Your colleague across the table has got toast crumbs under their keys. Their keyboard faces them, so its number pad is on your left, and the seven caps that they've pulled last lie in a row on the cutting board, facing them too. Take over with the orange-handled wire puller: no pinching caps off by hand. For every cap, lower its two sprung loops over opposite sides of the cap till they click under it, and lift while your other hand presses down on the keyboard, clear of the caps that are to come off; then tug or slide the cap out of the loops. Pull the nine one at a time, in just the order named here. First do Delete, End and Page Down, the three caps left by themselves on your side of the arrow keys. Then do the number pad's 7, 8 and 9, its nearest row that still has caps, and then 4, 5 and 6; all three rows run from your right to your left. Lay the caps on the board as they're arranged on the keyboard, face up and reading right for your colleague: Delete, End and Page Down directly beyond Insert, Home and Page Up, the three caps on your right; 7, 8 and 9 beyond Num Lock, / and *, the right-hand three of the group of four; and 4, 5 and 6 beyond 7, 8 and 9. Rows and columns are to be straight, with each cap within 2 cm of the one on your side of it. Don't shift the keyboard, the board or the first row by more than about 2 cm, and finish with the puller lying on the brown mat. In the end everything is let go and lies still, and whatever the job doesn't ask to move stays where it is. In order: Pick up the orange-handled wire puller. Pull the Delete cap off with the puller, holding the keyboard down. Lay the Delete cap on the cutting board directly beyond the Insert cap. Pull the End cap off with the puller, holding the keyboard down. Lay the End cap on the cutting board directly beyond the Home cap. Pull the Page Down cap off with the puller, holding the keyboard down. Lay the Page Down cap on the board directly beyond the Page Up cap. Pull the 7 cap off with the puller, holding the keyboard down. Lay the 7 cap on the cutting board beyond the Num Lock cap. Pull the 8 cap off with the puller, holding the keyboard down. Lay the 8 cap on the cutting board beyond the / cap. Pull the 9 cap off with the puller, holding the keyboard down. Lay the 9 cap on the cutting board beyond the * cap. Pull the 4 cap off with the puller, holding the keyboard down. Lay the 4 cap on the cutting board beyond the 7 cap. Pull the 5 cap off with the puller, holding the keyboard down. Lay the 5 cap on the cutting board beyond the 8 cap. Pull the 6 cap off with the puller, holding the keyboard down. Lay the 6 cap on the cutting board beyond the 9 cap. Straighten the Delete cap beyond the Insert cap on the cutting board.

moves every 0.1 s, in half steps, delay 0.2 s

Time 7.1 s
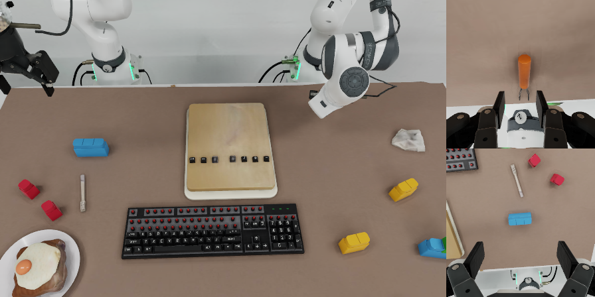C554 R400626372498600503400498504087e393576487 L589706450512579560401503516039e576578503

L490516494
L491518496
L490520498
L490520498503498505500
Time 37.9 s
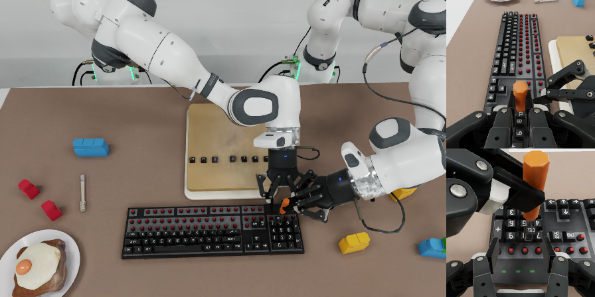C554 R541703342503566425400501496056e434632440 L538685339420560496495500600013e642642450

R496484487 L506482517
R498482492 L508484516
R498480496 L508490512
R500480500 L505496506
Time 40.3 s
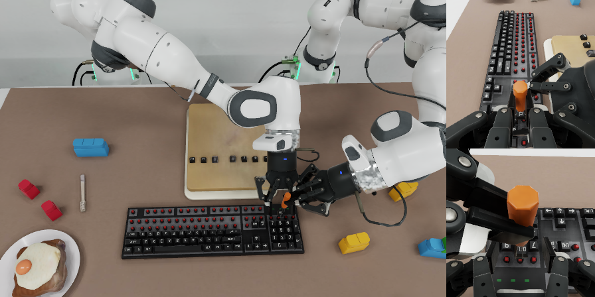C554 R540700340503567426400499495056e434632440 L539683341422562497496500600013e643638452

R502502499499502498460
R502500499499502498460
R503500501499502498471
R504500500499500498486
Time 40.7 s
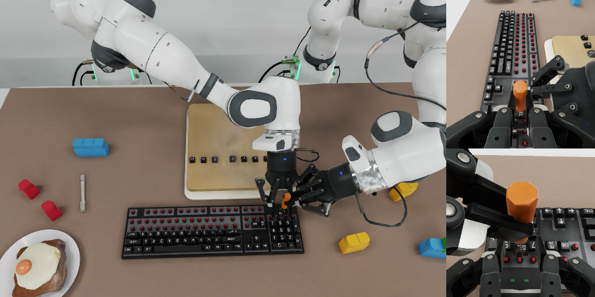C554 R540701339503567426400499495025e434632440 L539683341422562497495500600013e643639451

R504500500500500500495
R504500500 L500492500
R504500500 L500486500
R504500500 L501468502
L501456502
R503502501 L499454503
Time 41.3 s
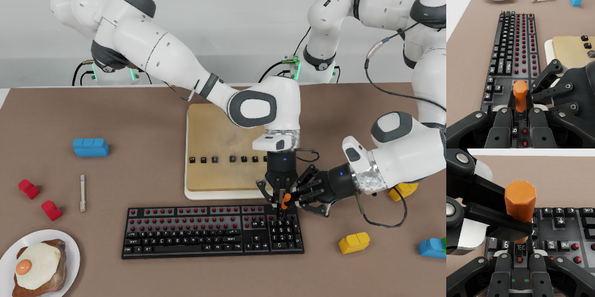C554 R540700339503567426400499495016e434632440 L539682341421562497495500600013e643639451

R503508501 L500450504
R503516501 L500448504
R501520502 L498446505
R501524502 L500446504
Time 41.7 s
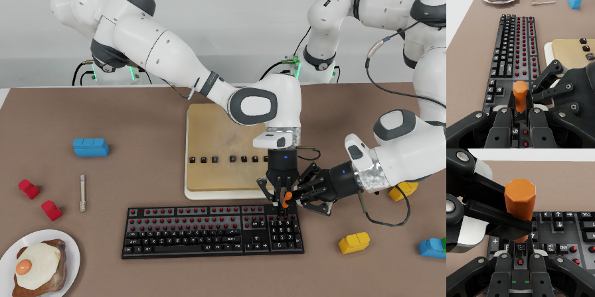C554 R540698339503566425400499495016e434631440 L539678340421561497496500600013e643638451

R501522502 L503456505
R502514499 L506478508
R504504498 L507484510502502495490
R503496496 L505484511504502494490
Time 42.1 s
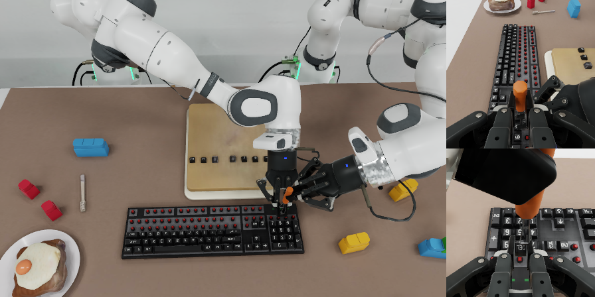C554 R540701340502567426400498495016e434632440 L538672340420559495495501600013e642638451

R504494496 L507484510504502494490
R504492496 L507488510503502492490
R503494496 L507492510503502492490
R504496498 L505494511503502492490
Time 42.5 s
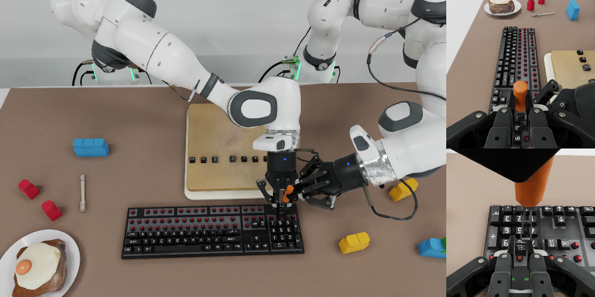C554 R540701340502567426400499495016e434632440 L538671340419559496495501600013e642637451

L505496511503502492490
L507496510503502492490
R500504500 L506496508501500493490
R499504498 L506498504501500493490
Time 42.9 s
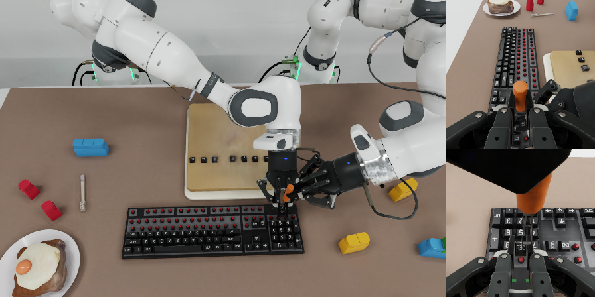C554 R540700340503567426400499495016e434632440 L538670340420559497496500600013e642636452

L505504502
L505508502
L503508501
L500506500
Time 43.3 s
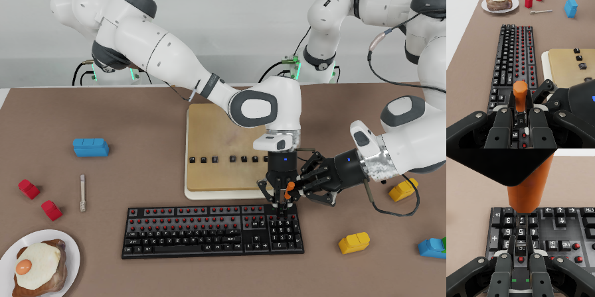C554 R540701340503567426400499496016e434632440 L539670341422562497496500600013e642634452

hold
hold
L496498500
L496498500
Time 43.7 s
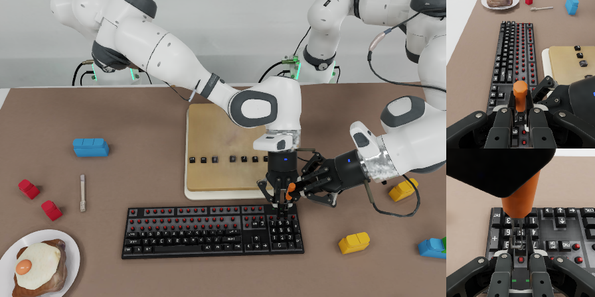C554 R540701339503567426400499495016e434632440 L539671341422563497496500600013e642633452

L496498500
L496498500
L496498500
L496498500
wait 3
R501500502
R500500504
R498498510
R494498514
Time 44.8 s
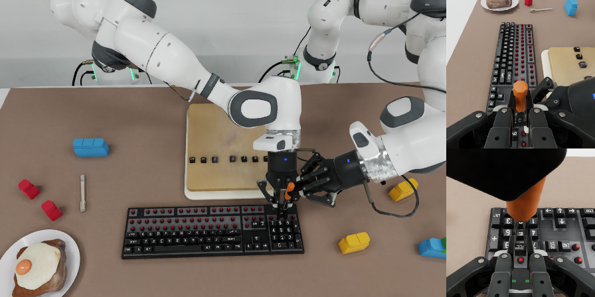C554 R540700339503567426400499495016e434632440 L538670341421562497496499600013e642634452

R483492524
R470488533
R450478543 L496500496
R432468552 L488500495
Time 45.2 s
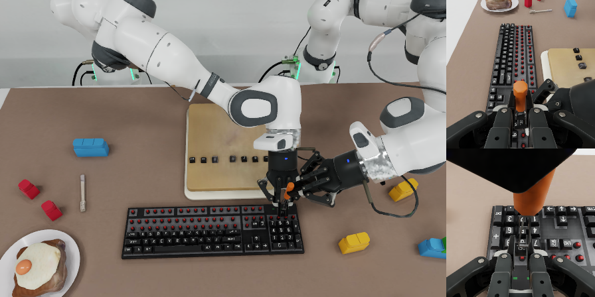C554 R540701342504569427400500494016e432630440 L538670341421562497496499600013e642634452

R413464559 L476500492
R399468566494502501490 L466502490
R408478557494502501490 L470502488
R400486559495504503490 L466506486500498500490
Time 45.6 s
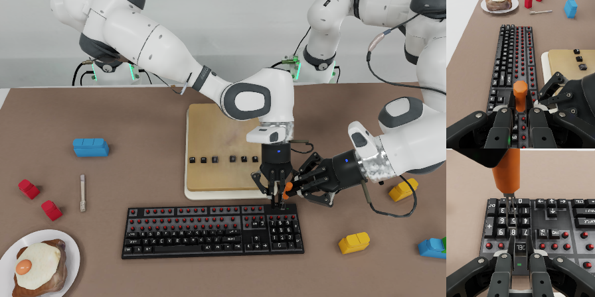C554 R533697347505569428400501494016e425622440 L535670341421561498497500600013e640634451

R395492559495504503490 L466512481
R401494557495504503490 L469514482
R393494558495504503490 L466518481
R386492557495504503490 L466520481
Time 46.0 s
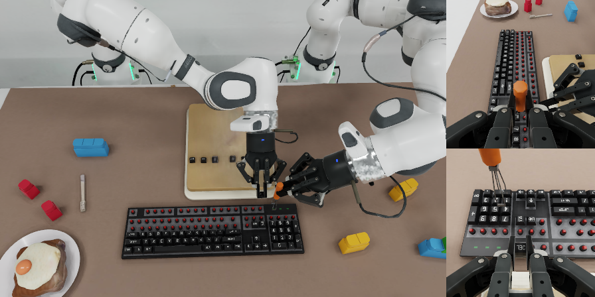C554 R524697354505569428400501494016e416611442 L530670340420560497497501600013e638635449

R385492556495504503490 L468520480
R380492556495504503490 L470522481
R377492557495506503490 L473526482502496499490
R381492553495506503490 L480526483
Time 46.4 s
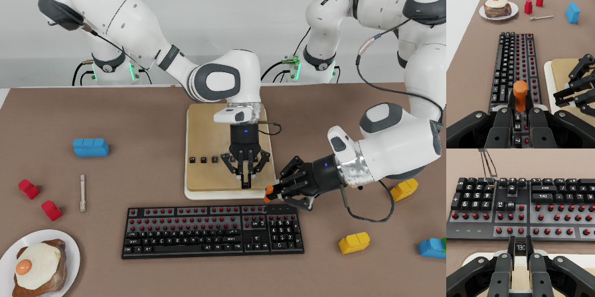C554 R514697360506569428400501493016e410603446 L525672339420560498498501600013e635636447

R378492555493506504490 L486530485
R375492554493506504490 L493534486
R386494546493506504490 L496530487
R384494545493508504490 L500534487
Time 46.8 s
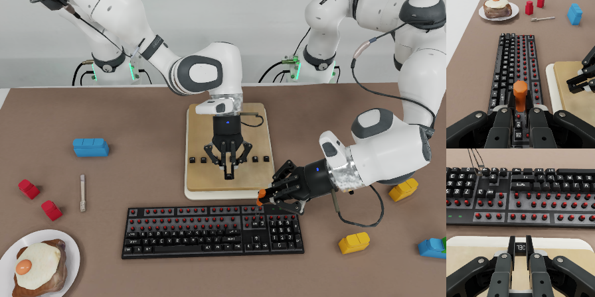C554 R501697368506569428400501492016e403594453 L522675338419558498497499600013e633638445

R384496545492508502490 L501538488499498494490
R403496533492508502490 L503532487497498495490
R405500530492508502490 L503534487497498495490
R411504527492508502490 L504534489497498495490
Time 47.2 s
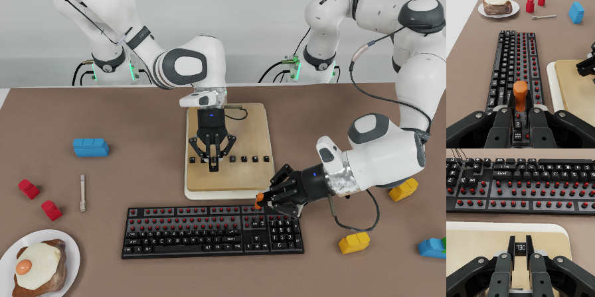C554 R492697373506570428400501493016e400588460 L521679338419559498496498600013e633640445

R423504521492506502490 L502530490497500495490
R428508518492506502490 L503530492496500496490
R433508514492506502490 L502530490496500496490
R442504509494508501490 L502526490496500496490
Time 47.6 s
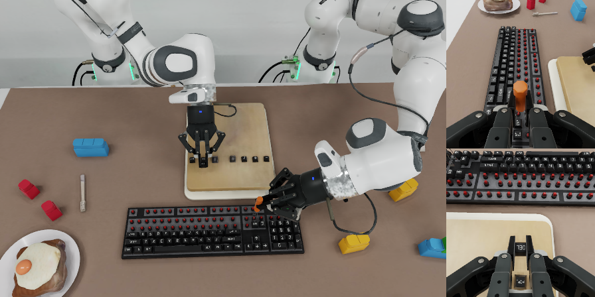C554 R486699376506569428400501492016e399585465 L521682338419559498496498600013e633641444

R447504506494508501490 L503524492496500496490
R452502502494508501490 L503522492495500494490
R455502500492506502490 L503520492495500494490
R457500499492506502490 L503518492495500494490
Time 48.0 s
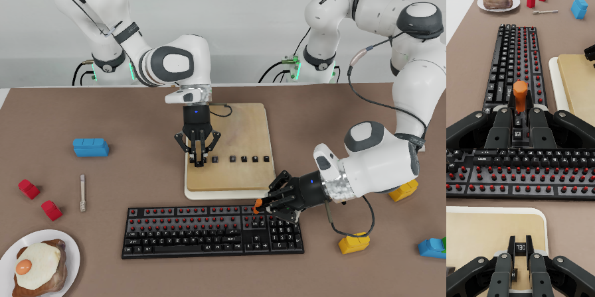C554 R484701378506569428400500493016e399584465 L521684338419558498496498600013e633642444

R458502496494508501490 L503514492496500496490
R457502495494508501490 L504512494496500496490
R457506495494508501490 L504512494496500496490
R457510495494508501490 L504510494
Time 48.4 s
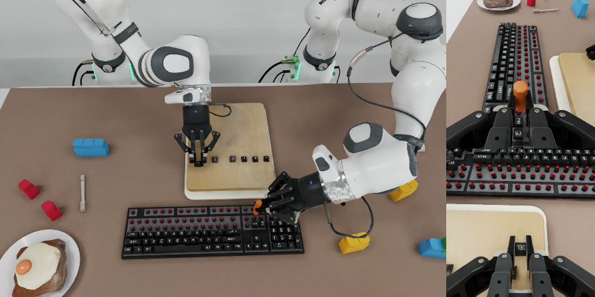C554 R484701378506569428400500492016e399584465 L521686337419559498496498600013e632643444

R457514495494508501490 L502506495
R459516494495508503490 L501502497
R458516492495508503490
R458516492496508502490
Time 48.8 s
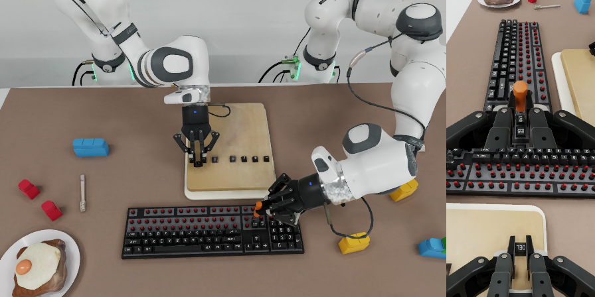C554 R483702378506569427400500492016e399584465 L522687337420560497496500600013e632643444

R458514492496508500490
R461514493496508500490
R463512494496508500490
R463512494496508500490
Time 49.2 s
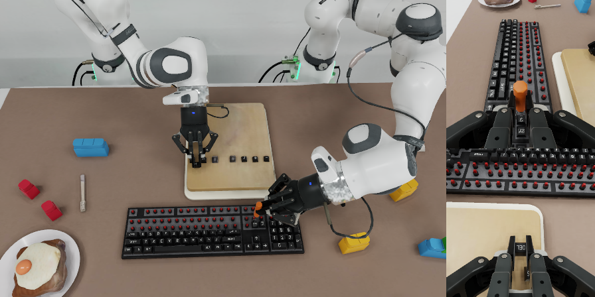C554 R482703378506568427400500492016e399585465 L522687337420560497496500600013e632643444

R465510493496508500490
R465510493496508502490
R470508495496508502490
R480502496496506502490
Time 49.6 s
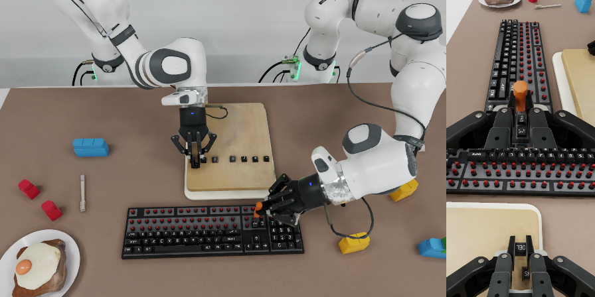C554 R480704378505568427400500493016e399585465 L522687337420560497496500600013e632643444

R490496498
R496494500
R500494500
R501494502
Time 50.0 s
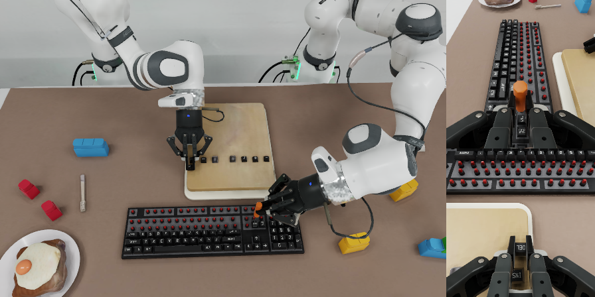C554 R478705377503568426400500496016e399585465 L522687337420560497496500600013e632643444

R501494502
R500494500
R498494501
R497494499
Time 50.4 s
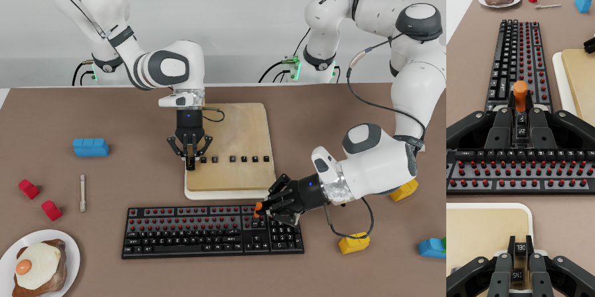C554 R478705377503567426400500496016e399584465 L522687337420560497496500600013e632643444

R498496501
hold
hold
hold
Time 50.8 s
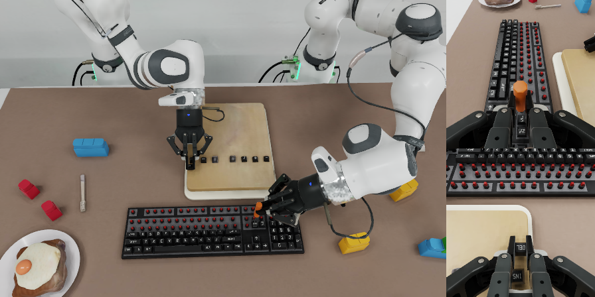C554 R478704377503566425400499496016e399584466 L522687337420560497496500600013e632643444

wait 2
R500504500
R500506500
R501508502502500499514
R501508502502500499506 L501500502
R503506501502500499506 L499500503
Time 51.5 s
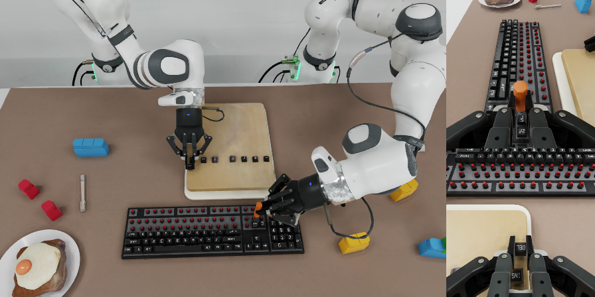C554 R477704377502567425400499496016e399584466 L522687337420560497496500600013e632643444

R503506501
R503498501
R503492501
R504478500
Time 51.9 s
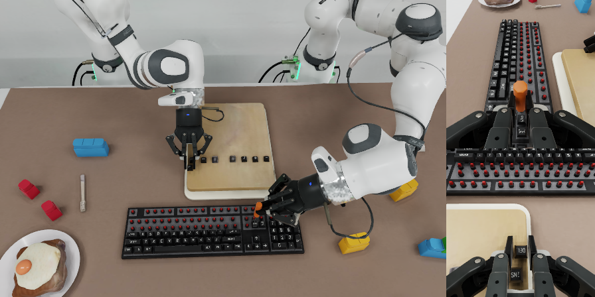C554 R477704378502567426400499496021e400583467 L522687337420560497496500600013e632643444

R504464500
R510454497
R514448493
R529456486
R539468480
R557482471
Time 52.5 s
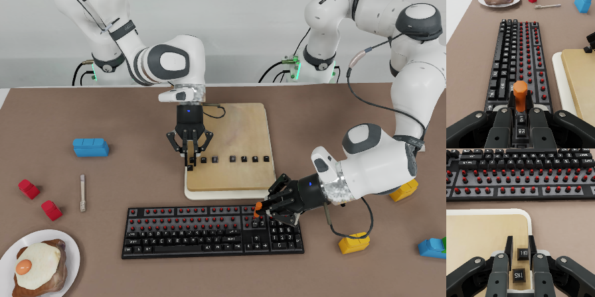C554 R479698377502566425400500497021e401582470 L522687337420560497496500600013e632643444

R570494465
R587506459507498501500
R597520453509498500500
R580530458512498501500
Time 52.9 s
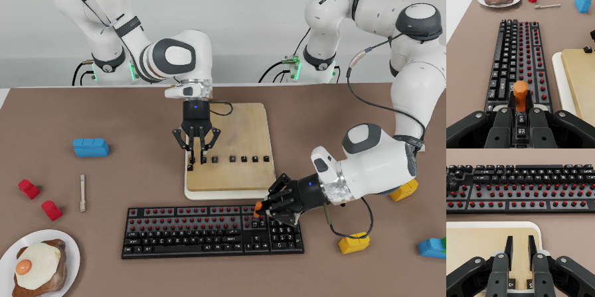C554 R488693374503563422400500496021e402584467 L522687337420560497496500600013e632643444

R580538453513500500500
R584538449513500500500
R580532451512500501500
R588530449512500501500 L499502503
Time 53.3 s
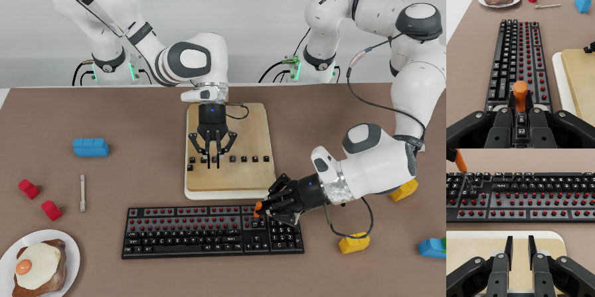C554 R499693369504564423400500495021e405590459 L522687337420560497496500600013e632642444

R591532450510500502500 L499504503
R587532450511502504500 L501504502
R588534449511502504500 L500504500
R590536448513502503500 L502504499
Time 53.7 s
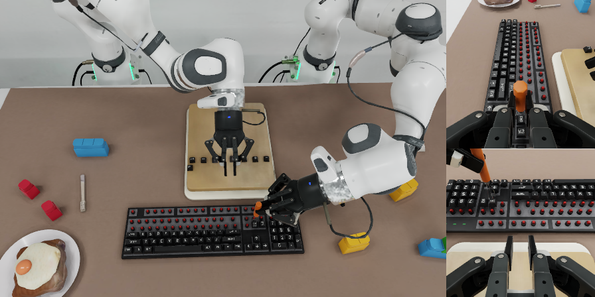C554 R509693364504563423400501495021e409596452 L521687337420560497496500600013e632643444

R580536451513502503500 L500504500
R581538448513502503500 L499506498
R585538446513502503500 L499508498
R568540452511502504500 L499506498
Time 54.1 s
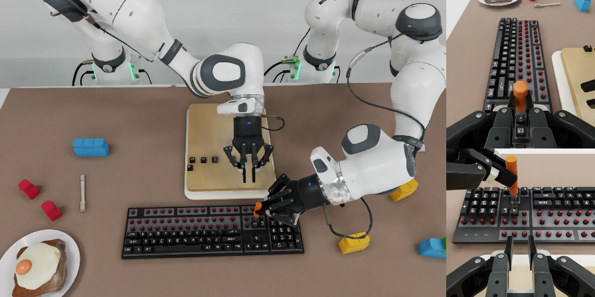C554 R523692358505563423400501495021e417605446 L522688337420561498496499600013e632643444

R566544453511502504500 L499508498
R564548454511502504500 L498508496
R561554456511502504500 L498510496
R556564456512502505500 L496510497
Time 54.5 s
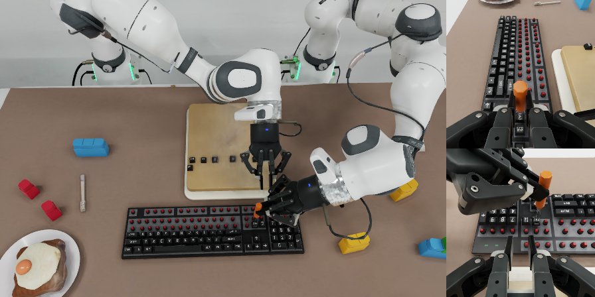C554 R532692354505564423400501494021e423613444 L522689337421561498496499600013e632643444

R542576463512502505500 L496510497
R530584467512502505500 L496514497
R516586474509502504500 L496516497
R506580477509502504500 L496518497
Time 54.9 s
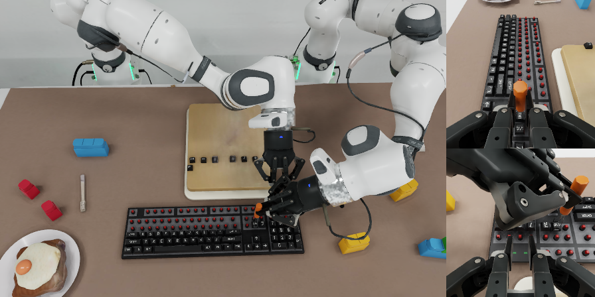C554 R540696351505565424400502494021e430621442 L522689337421561498496499600013e632643444

R501564479507502505500 L496516496
R499554480504500504500 L496516496
R497550481504500504500 L496516496
R496546484 L496516496
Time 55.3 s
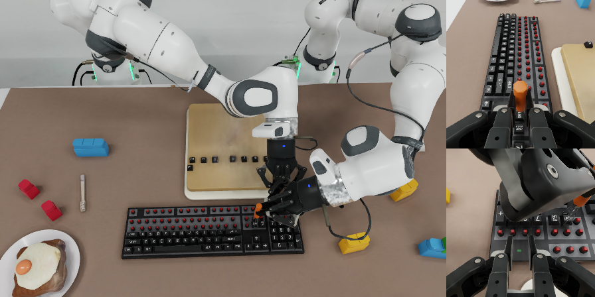C554 R541703350504566425400502496021e432626441 L522690338421561498496499600013e632643444

R498544483 L496516496
R498544483 L495512494
R498544483 L494508496
R498546483 L494502496
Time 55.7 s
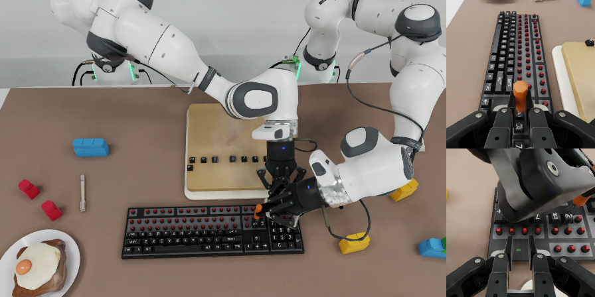C554 R541704350504566425400501496021e433627441 L522692337421562497496499600013e632643444

R499546485 L495502498
R499546485 L496502500
R501546484 L496502500
R501546484 L496502500
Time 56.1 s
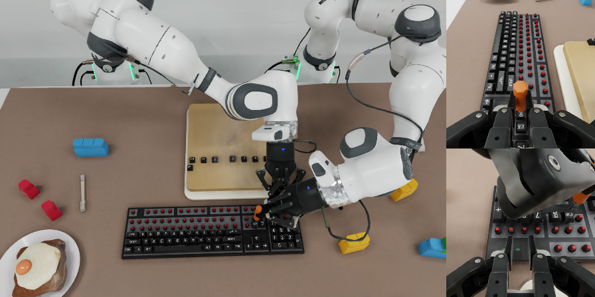C554 R541705350504566425400501496021e433627441 L522692337421561497496500600013e632644444

R501544484 L497500499
R501544484
R499542485
R499540485
